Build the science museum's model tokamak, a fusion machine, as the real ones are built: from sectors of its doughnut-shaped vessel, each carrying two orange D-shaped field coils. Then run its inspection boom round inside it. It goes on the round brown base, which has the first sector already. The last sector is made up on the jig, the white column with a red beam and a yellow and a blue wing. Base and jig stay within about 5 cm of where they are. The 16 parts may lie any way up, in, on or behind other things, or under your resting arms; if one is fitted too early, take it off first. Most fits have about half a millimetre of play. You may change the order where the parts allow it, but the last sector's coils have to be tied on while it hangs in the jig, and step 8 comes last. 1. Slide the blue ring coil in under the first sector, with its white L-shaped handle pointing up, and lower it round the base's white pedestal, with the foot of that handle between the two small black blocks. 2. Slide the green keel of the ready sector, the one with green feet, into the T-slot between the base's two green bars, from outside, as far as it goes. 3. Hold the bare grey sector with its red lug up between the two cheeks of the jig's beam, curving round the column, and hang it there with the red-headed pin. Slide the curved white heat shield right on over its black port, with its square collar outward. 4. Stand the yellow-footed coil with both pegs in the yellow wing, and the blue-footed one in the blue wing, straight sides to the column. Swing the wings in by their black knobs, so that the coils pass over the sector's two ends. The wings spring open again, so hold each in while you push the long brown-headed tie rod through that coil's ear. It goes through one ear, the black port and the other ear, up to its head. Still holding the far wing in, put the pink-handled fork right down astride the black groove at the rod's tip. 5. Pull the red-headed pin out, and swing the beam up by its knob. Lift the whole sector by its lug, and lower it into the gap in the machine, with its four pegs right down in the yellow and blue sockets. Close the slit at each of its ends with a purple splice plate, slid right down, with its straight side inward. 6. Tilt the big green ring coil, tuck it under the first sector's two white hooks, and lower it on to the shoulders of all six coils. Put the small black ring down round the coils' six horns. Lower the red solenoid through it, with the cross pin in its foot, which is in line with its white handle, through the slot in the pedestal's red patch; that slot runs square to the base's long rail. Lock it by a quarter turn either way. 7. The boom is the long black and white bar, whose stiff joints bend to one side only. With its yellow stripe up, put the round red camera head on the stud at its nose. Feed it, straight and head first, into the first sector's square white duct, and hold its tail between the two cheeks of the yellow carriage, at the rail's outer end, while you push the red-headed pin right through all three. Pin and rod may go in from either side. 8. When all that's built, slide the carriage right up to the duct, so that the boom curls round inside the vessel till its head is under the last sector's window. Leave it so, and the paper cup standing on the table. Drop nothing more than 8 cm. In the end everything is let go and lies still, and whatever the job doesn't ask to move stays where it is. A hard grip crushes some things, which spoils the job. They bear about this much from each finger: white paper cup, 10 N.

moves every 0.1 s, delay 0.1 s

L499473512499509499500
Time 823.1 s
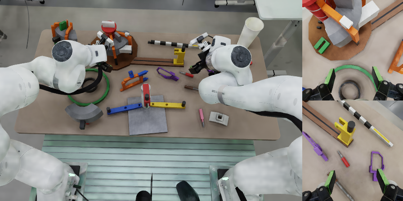C564 R559727408482583553579480558082e604621281 L449732410518587547583511446082e399622288

L497446524498518499500
L495439534496526498472
L497466524496520498472
L499477532497522498474
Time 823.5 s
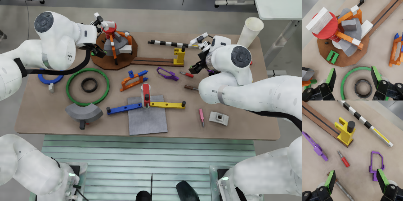C564 R559727408482583553579480558082e604621281 L447714419530587538567509426074e393623288

L501482524499517499484
L497475533496522497479
L497488522498519499486
L496483537496525497488
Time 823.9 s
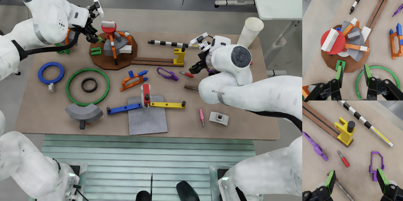C564 R559727408482583553579480558082e604621281 L446707429541588525543506410045e396623299

L499486526498519499500
L497483532497522497500
L497485534498526498500
L496486531497522498500
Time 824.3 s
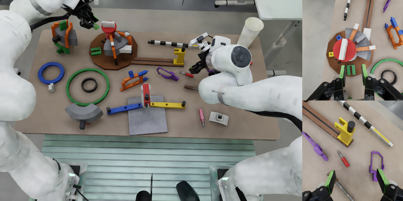C564 R559727408482583553579480558082e604621281 L445701441548587509513503401038e407628316

L497488524497515499500
L502491507500506499500
L499495501
hold
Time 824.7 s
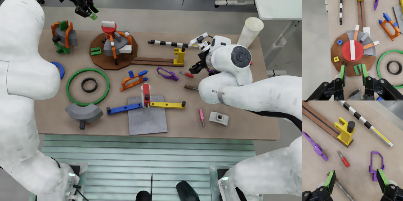C564 R559727408482583553579480558082e604621281 L444698449550587497495500400038e414636331

hold
hold
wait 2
L506510499
L510518499
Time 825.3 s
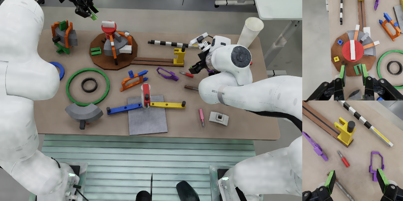C564 R559727408482583553579480558082e604621281 L444698449550587498495500400038e414635331

L512522499500501499500
L506511500
L504507501
L504508501
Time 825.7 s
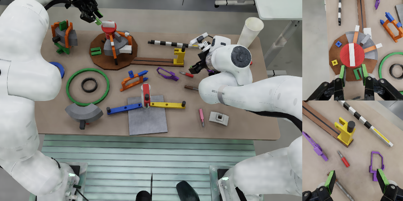C564 R559727408482583553579480558082e604621281 L447704448550587497494500400038e415635331

L507510500
L505509501
L504506501
L504506501
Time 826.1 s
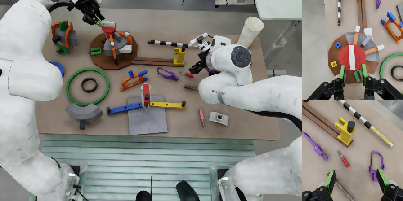C564 R559727408482583553579480558082e604621281 L449708448550587497494500400038e416636331

L505507501
L505506500
L502504500
hold
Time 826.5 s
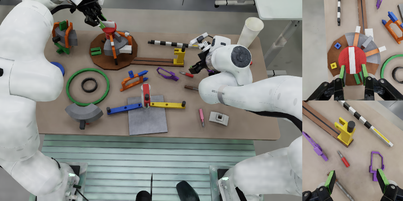C564 R559727408482583553579480558082e604621281 L451710448550587497494500400038e416636331

L500500501500500500461
L500499501500500500461
L500499501500500500464
L500500500500500500475
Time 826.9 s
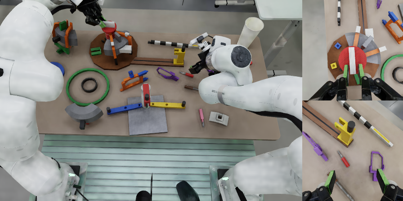C564 R559727408482583553579480558082e604621281 L451710448550587497494500400020e416636331

L500501500500500500484
L500501500500500500487
L500501500500500500487
L500501500500500500487
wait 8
L500500498500489500490
L500500497500478500490
